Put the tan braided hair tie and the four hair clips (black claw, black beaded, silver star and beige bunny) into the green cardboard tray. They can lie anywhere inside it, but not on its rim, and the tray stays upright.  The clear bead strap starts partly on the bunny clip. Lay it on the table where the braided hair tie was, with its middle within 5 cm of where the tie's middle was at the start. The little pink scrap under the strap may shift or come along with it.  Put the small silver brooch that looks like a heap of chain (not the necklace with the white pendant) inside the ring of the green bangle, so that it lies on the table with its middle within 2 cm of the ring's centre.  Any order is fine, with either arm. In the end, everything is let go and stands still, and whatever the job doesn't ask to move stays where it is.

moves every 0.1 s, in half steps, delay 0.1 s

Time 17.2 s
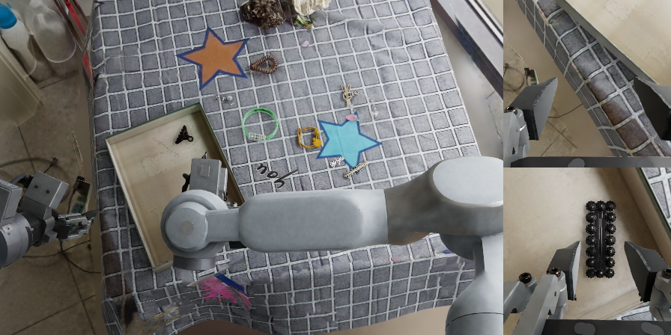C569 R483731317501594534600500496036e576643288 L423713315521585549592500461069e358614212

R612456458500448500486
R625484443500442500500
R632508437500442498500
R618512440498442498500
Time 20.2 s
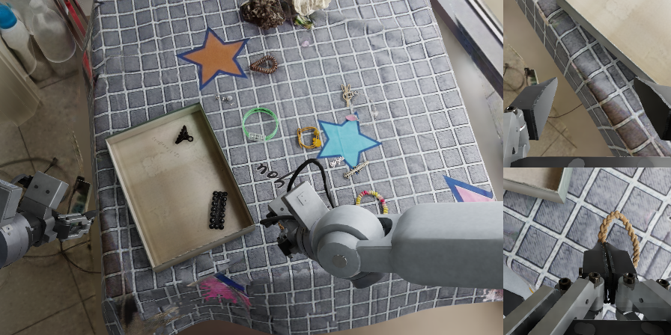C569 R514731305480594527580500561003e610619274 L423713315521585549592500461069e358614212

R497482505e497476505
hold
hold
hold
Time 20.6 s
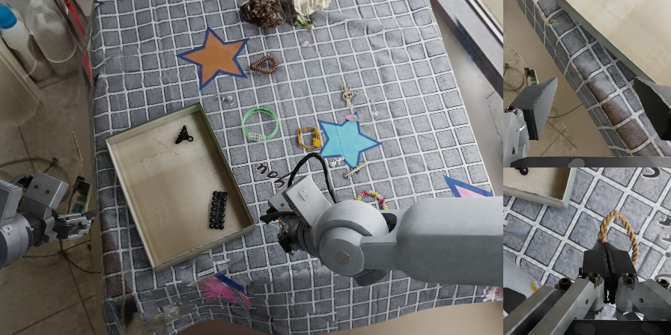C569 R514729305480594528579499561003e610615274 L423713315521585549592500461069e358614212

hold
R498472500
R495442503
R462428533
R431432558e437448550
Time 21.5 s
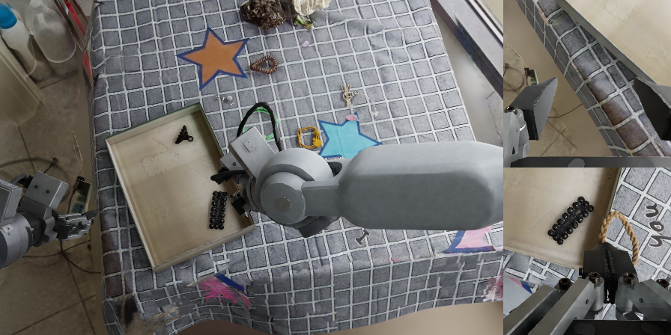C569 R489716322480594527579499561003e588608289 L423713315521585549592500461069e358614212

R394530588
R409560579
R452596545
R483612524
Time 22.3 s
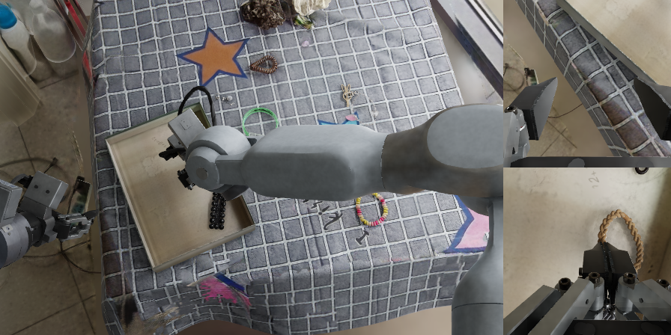C569 R471740337480594528579499561003e564625297 L423713315521585549592500461069e358614212

hold
R503498503
R505500503
R505500503
hold
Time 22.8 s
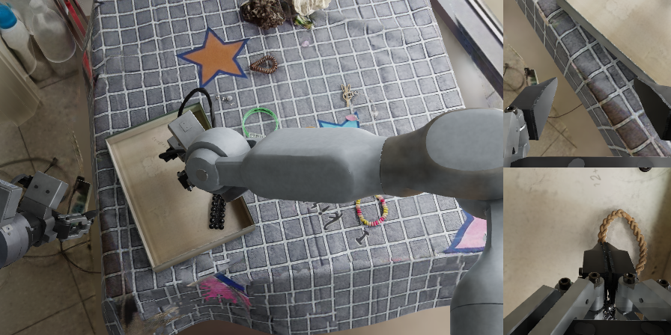C569 R471740337479594528579499561003e564626296 L423713315521585549592500461069e358614212

hold
hold
R500498500500500500514
R500496500500500500513
R500472500500500500510
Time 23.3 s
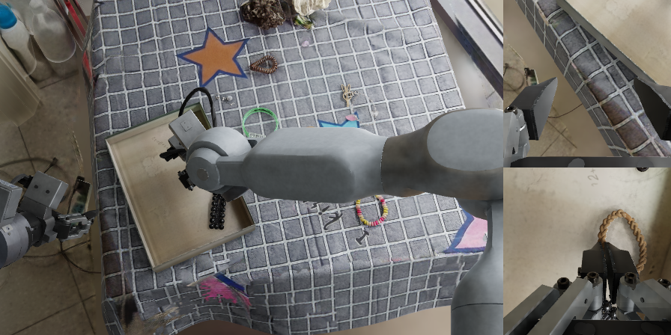C569 R471739337480594528579499561013e566625296 L423713315521585549592500461069e358614212

R502450500
R528430515500502502505
R556428523500504500505
R594454539500506500500
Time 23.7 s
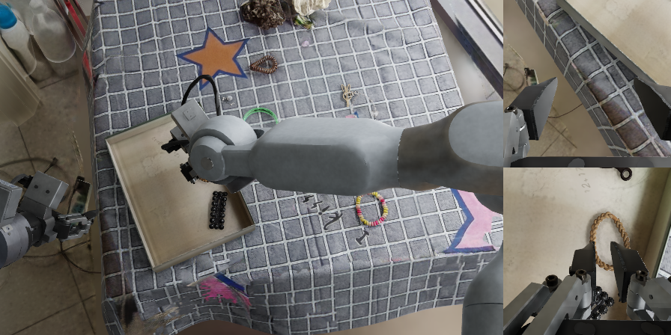C569 R477728339480594528581499559018e572620295 L423713315521585549592500461069e358614212

R610482546500506502500
R629502548500508500500
R629504546500508498500
R625502547500508500500
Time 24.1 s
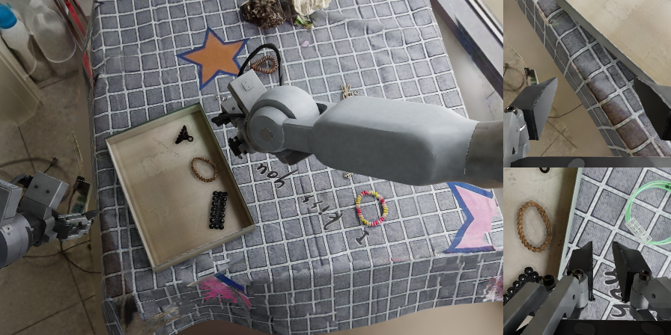C569 R500726349481594529583500556019e587614290 L423713315521585549592500461069e358614212

R628500552500510500500e551466471
R632500552500510500500e543464472
R633498555502510498500
R634500553502510498500
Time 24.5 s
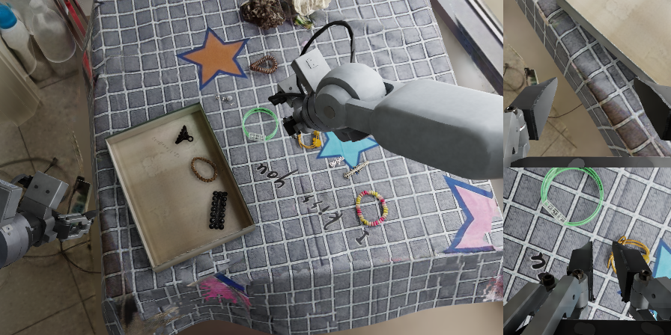C569 R525726359482594530586500551019e597610284 L423713315521585549592500461069e358614212

R630500552500510500500
R632500553500510500500
R635500555502510500500e514484489
R623508549502510500500e503488497
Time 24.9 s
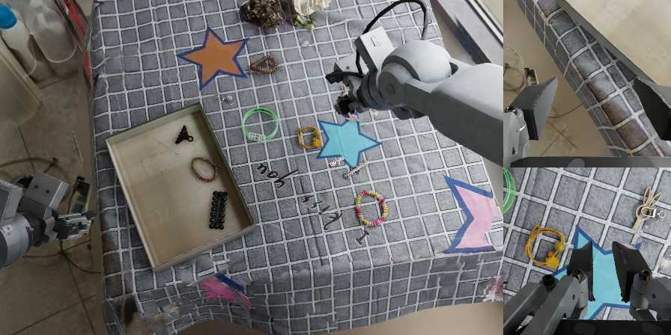C569 R550726369483594531589501546019e603609280 L423713315521585549592500461069e358614212

R614516547502508498500
R572532530500508498500
R536544515500508498500
R502532502
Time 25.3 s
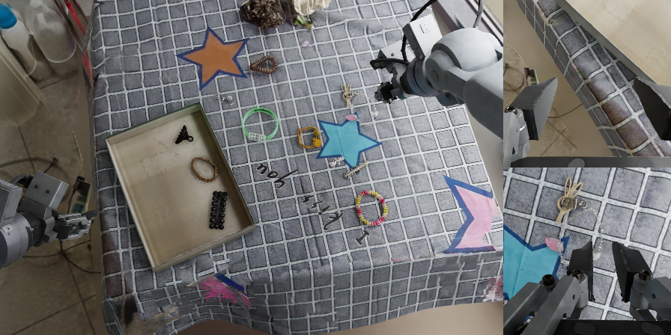C569 R566731375486594532591499541019e602609280 L423713315521585549592500461069e358614212

R498512500e488496509
R499500504e491488506
hold
hold
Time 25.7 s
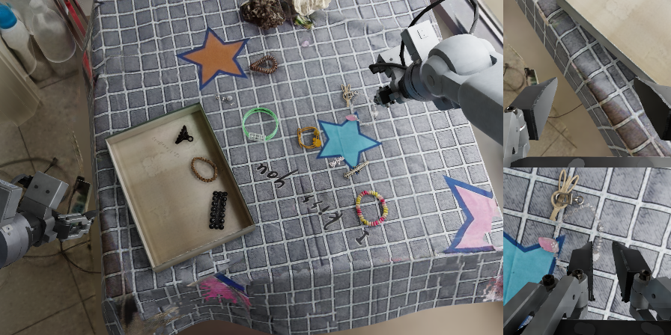C569 R566733375487594532592499540019e601610281 L423713315521585549592500461069e358614212

R494498501
R496498501
hold
hold
hold
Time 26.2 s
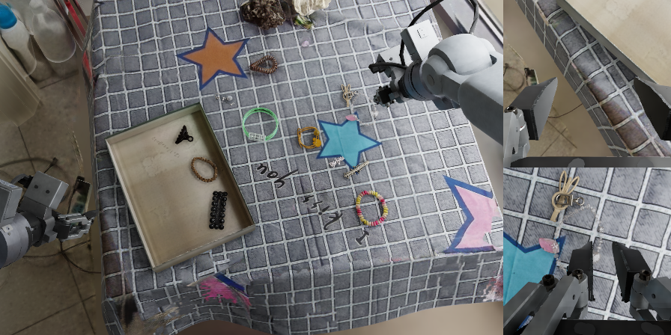C569 R566733375486594532591499541019e599611283 L423713315521585549592500461069e358614212

R489510515500478500500
R480518531500458500500
R491532535502452498500
R504540530502454498500
R514538516500476498500
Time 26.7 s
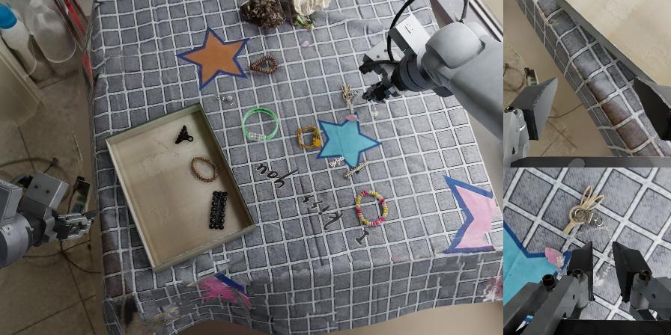C569 R561738380475593526572500569019e592615287 L423713315521585549592500461069e358614212

R515528511
R509512504502500498481
R502506500500500500481
R502502500500500500489
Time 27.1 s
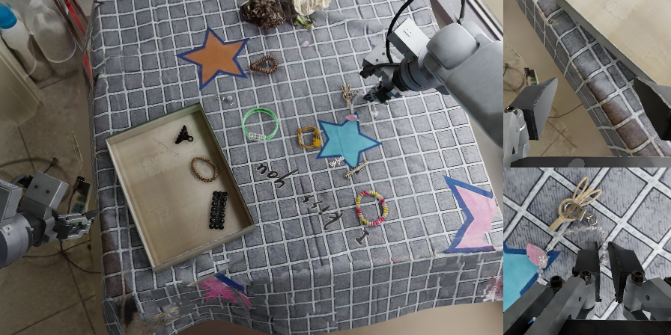C569 R562741381475594525571500571006e588619289 L423713315521585549592500461069e358614212

R504500501500500500495
R502500500500500500495
R502502500500500498495
R502484500
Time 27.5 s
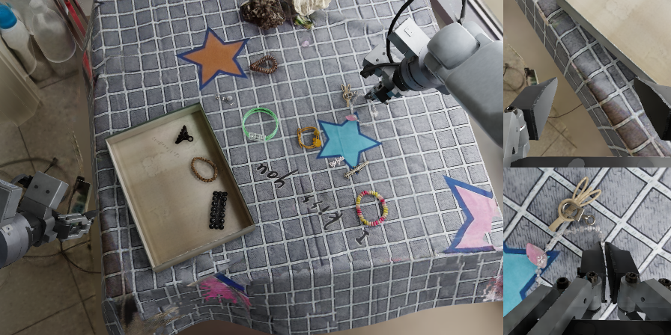C569 R562741381475594525571500571006e589618289 L423713315521585549592500461069e358614212

R502466500
R503436503
R506422501
R504426501
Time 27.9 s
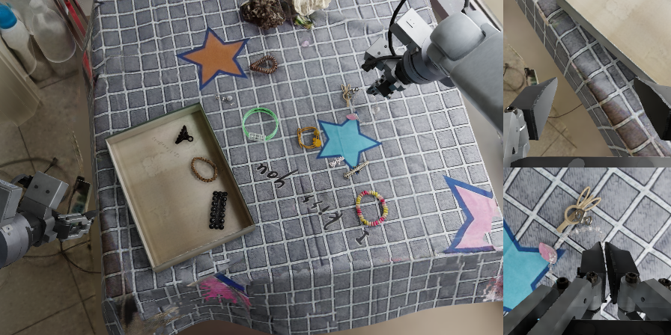C569 R562731381476594525571499571006e590612288 L423713315521585549592500461069e358614212

R502438498
R501468496
R502488498
R501502496
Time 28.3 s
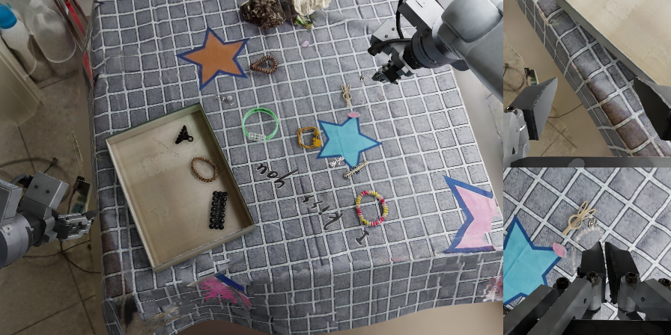C569 R562723382476594525570499571006e592606287 L423713315521585549592500461069e358614212

R503502495
R503502497
R502500498
hold
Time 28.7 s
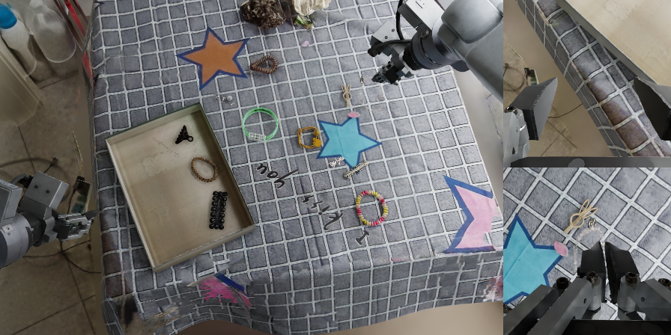C569 R562723381476594525570499571006e593605286 L423713315521585549592500461069e358614212

hold
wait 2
R487498478500510500495
R474496456500520500495
R449498423498522502495
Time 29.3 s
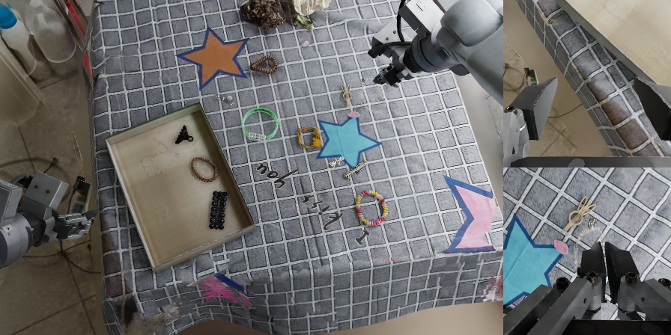C569 R562723378479594527577498564006e596603284 L423713315521585549592500461069e358614212

R433498408499522504495
R427500397498524502495e534466466
R427500397498526502495e520468477
R429500399498526500495
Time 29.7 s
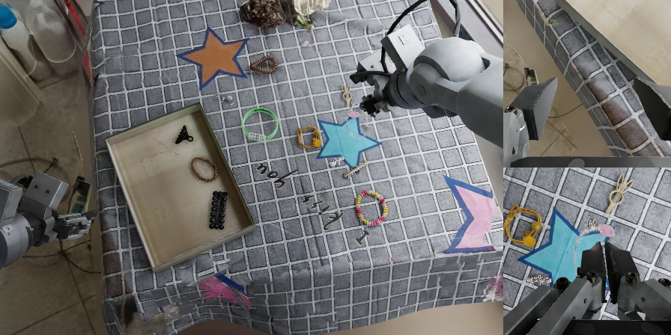C569 R550722361484593532588499547006e604599277 L423713315521585549592500461069e358614212

R437502397498528500495
R430498401500528502495
R430498403500528502495
R434500402498528502495
